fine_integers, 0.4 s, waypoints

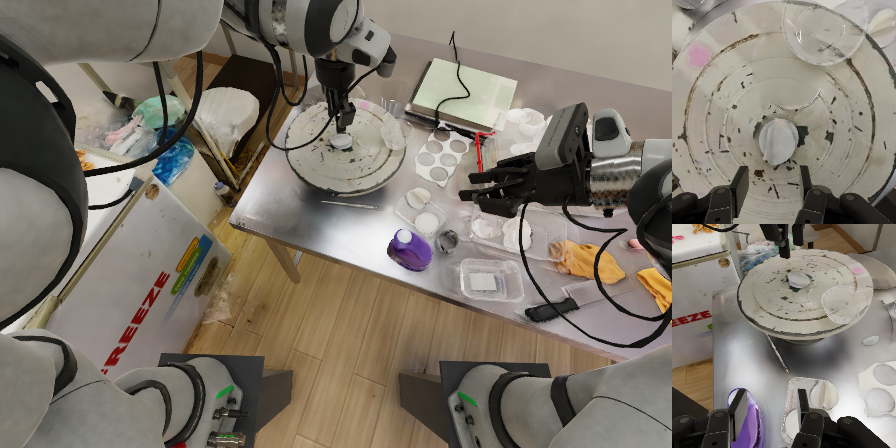R 370 -226 231, 34 64 -69, 83 -55 -11, 46. L 559 27 202, 2 0 -100, -93 -38 -2, 47. Camera 74 9 701, 42 2 -91, 3 -100 -1
37004,-22591,23089,-22530,-11434,-8910,4588,55876,2698,20175,-25973,17478,-250,4671

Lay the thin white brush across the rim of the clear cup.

39184,-16746,15876,-17166,-16057,-8327,2763,47495,15286,24863,-25788,17715,-124,4620
